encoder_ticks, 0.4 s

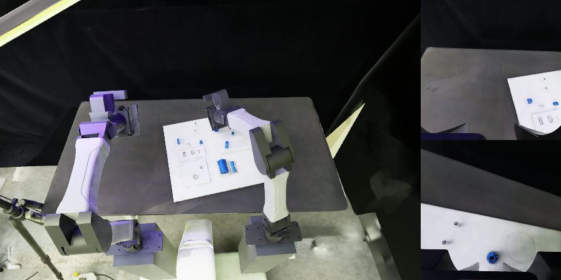R joints 20 113 80 -15 0 0, 462 -83 63, 63 23 -74, 34 -94 0, 36. L joints 0 72 73 -42 1 0, 337 248 234, 75 -1 -66, -1 -100 0, 73. Camera -196 -26 926, 56 -2 -83, -6 -100 -2
2272,3329,2955,1877,2047,2047,36,2050,2868,2879,1569,2055,2050,73

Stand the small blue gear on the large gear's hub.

2269,3375,2953,1924,2044,2045,36,2050,2868,2879,1569,2055,2050,73
